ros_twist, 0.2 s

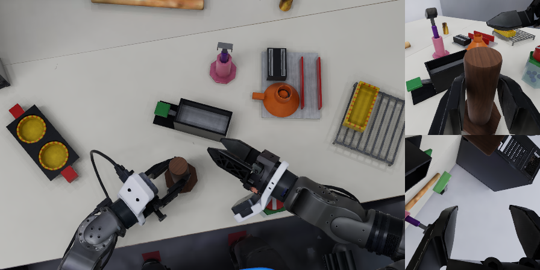R 272 -33 155, 70 71 -7, -38 46 80, 52. L 260 41 98, 49 -86 -16, -87 -50 0, 32. Camera 77 36 958, 26 -5 -96, -20 -98 0

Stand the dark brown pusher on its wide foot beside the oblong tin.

right_twist: {linear: {x: 0.000, y: 0.000, z: 0.000}, angular: {x: 0.00, y: 0.00, z: 0.00}}
right_gripper: {position: 0.053}
left_twist: {linear: {x: -0.004, y: 0.001, z: -0.002}, angular: {x: 0.00, y: 0.00, z: 0.00}}
left_gripper: {position: 0.017}
